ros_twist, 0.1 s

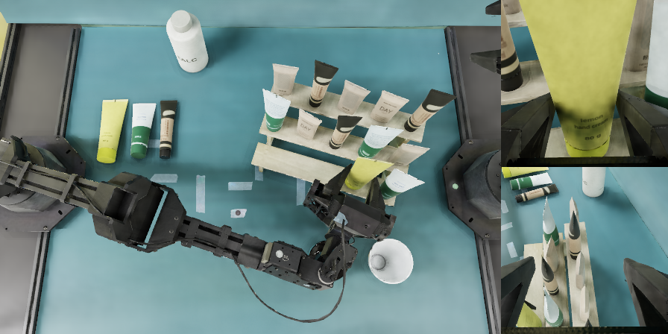R 90 -254 404, 33 80 -50, 92 -39 0, 62. L 5 -184 97, 88 -42 -23, -43 -90 -1, 42. Camera -173 -2 778, 27 3 -96, 2 -100 -3

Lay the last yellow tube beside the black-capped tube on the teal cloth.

right_twist: {linear: {x: 0.000, y: 0.000, z: 0.000}, angular: {x: 0.00, y: 0.00, z: 0.00}}
right_gripper: {position: 0.062}
left_twist: {linear: {x: -0.004, y: -0.002, z: 0.021}, angular: {x: 0.00, y: 0.00, z: 0.00}}
left_gripper: {position: 0.030}
